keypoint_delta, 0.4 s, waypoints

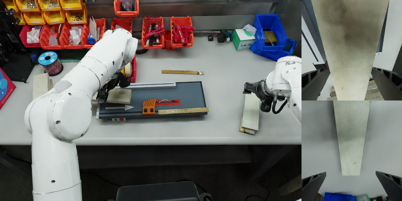R 404 765 557, 13 89 43, -96 0 29, 81. L -231 754 564, -40 92 3, -10 -1 -99, 61. Camera 874, -3 82 57, 100 4 0

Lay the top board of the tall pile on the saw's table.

R500500500500500500500500500 L525544507506499529487498448
